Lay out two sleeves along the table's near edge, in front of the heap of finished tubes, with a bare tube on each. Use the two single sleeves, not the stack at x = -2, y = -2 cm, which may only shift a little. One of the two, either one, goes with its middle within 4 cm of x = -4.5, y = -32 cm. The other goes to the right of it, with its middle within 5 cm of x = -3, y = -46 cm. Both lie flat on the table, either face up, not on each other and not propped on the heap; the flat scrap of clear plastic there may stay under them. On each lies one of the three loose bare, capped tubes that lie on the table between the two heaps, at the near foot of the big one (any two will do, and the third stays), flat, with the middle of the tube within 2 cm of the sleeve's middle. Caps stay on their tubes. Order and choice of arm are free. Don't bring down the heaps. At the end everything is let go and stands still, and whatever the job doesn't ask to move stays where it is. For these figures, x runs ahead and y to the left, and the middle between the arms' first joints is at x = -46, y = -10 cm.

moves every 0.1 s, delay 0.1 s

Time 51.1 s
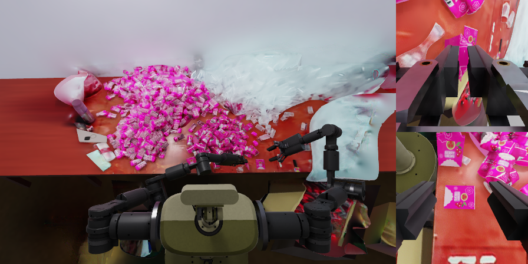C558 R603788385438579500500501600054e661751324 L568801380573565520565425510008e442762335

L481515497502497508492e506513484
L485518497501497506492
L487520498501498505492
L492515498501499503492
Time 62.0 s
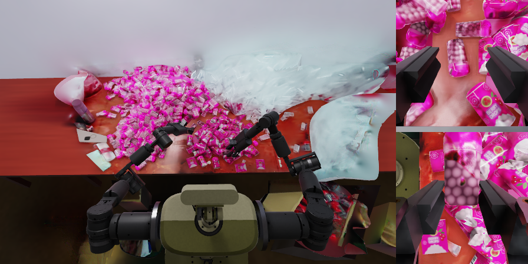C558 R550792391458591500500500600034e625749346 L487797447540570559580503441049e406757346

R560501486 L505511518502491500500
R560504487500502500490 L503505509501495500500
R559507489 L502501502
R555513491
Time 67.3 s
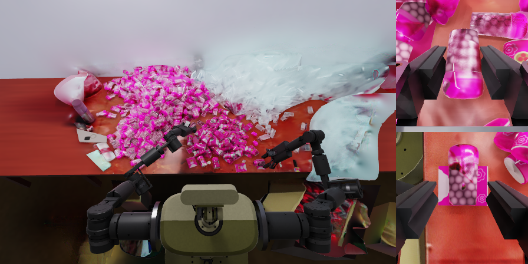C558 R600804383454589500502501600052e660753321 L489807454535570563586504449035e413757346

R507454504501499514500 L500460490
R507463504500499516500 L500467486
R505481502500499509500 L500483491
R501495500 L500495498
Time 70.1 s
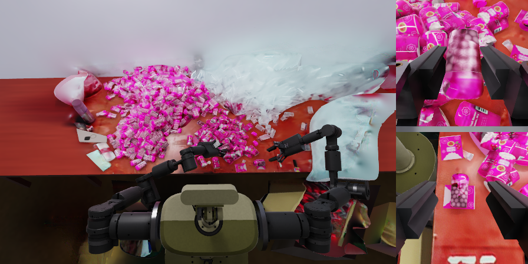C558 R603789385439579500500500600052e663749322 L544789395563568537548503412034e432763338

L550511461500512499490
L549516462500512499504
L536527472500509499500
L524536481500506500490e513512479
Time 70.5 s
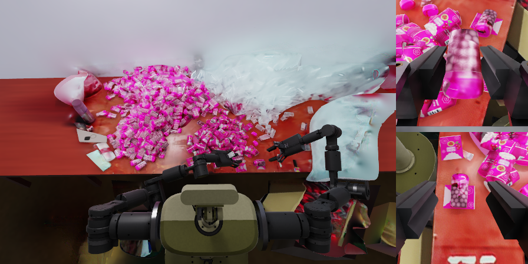C558 R603789385439579500500500600052e663749322 L565796380570566527533503406034e441764333

L511536491e509515479
L505528496500501499504
L500521499
L500516499500500500490
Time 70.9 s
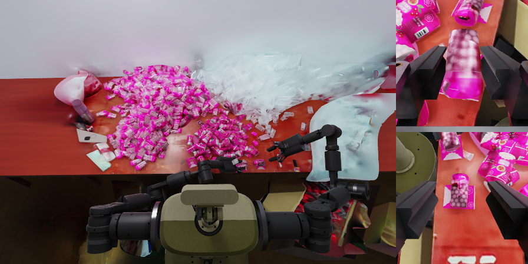C558 R603789385439579500500500600052e663749322 L567809377570567525530503405034e444768328

L500512500e503505492
L500509500500500500504e503505492
L500505500
L500501500500500500490
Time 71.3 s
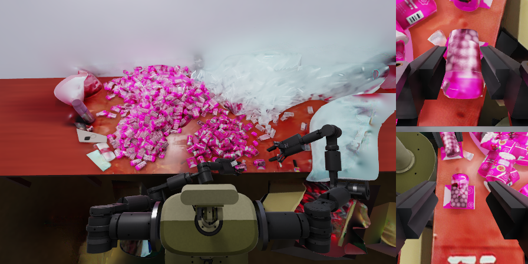C558 R603789385439579500500500600052e663749322 L567813378570567525530504405034e444770326

hold
L500500500500500500504
L500499500500500500515
L500498500500500500514
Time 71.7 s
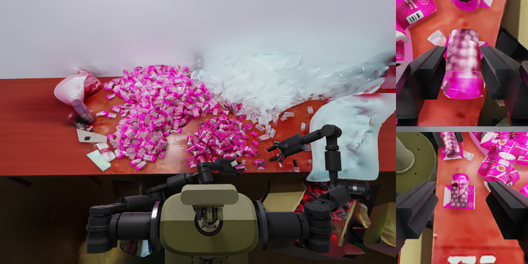C558 R603789385439579500500500600052e663749322 L567813378570567525530503405036e444769326

L500488500500500500511
L500477500
L493462501
L486453500
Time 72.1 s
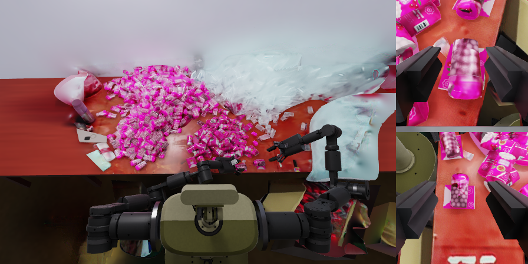C558 R603789385439579500500500600052e663749322 L566804377570567525530503405046e443768328

L481459500
L478468501
L480478501
L485483501
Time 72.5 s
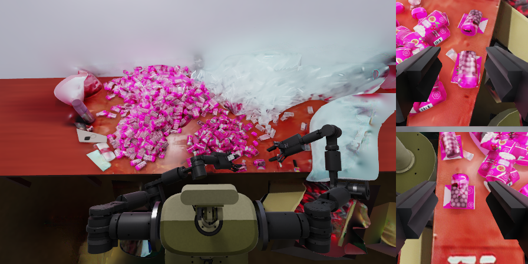C558 R603789385439579500500500600052e663749322 L558789377570567525530504405046e440766332

L492492500
L498498500
hold
hold
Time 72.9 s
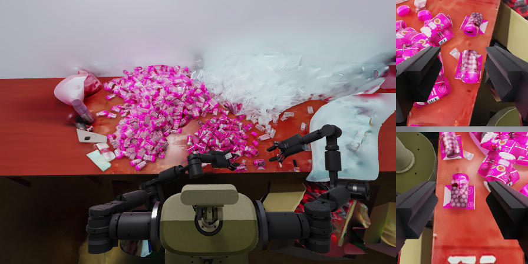C558 R603789385439579500500500600052e663749322 L556787377570567525530504405046e439766333

hold
hold
hold
hold
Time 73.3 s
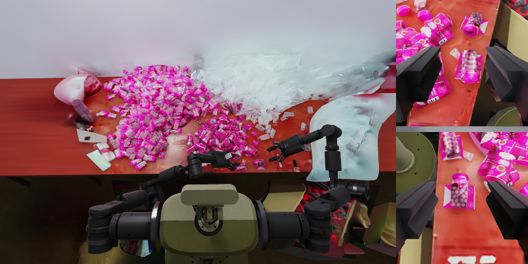C558 R603789385439579500500500600052e663749322 L556787377570567525530504405046e439766333

hold
hold
hold
hold
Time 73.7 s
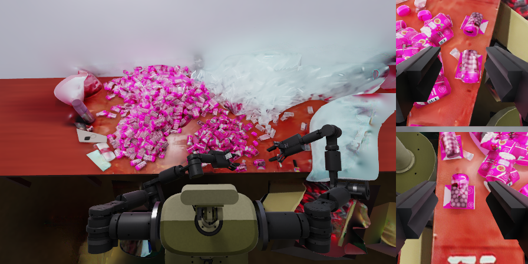C558 R603789385439579500500500600052e663749322 L556787377570567525530504405046e439766333

hold
hold
hold
hold
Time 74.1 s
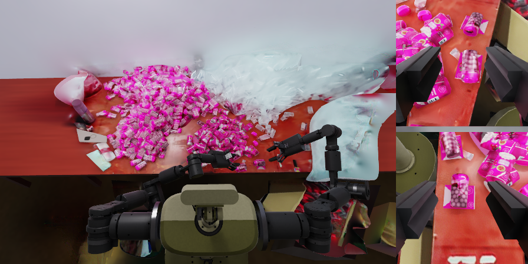C558 R603789385439579500500500600052e663749322 L556787377570567525530504405046e439766333

done
